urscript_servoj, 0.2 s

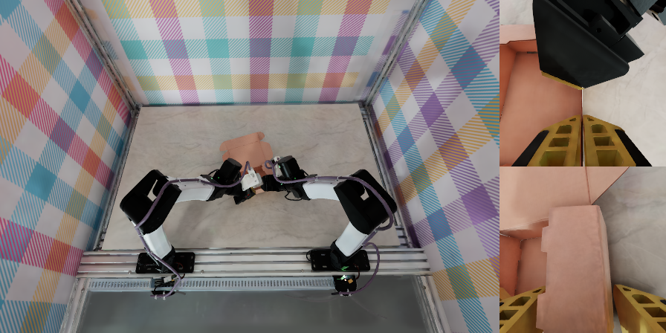R joints 33 96 38 8 -8 24, 308 -77 29, 45 47 -76, 30 -88 -36, 59. L joints -41 101 45 4 21 22, 262 -5 36, 19 -65 -74, -95 -31 3, 1. Camera -162 0 963, 50 0 -86, -1 -100 -1
servoj([0.5770, 1.6670, 0.6666, 0.1319, -0.1468, 0.4186]) # right
rq_move(93) # right
servoj([-0.7201, 1.7553, 0.7939, 0.0652, 0.3681, 0.3895]) # left
rq_move(252) # left

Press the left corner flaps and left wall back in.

servoj([0.6149, 1.6386, 0.7179, 0.0762, 0.0041, 0.4043]) # right
rq_move(97) # right
servoj([-0.7313, 1.7632, 0.8223, 0.0360, 0.3429, 0.4061]) # left
rq_move(255) # left
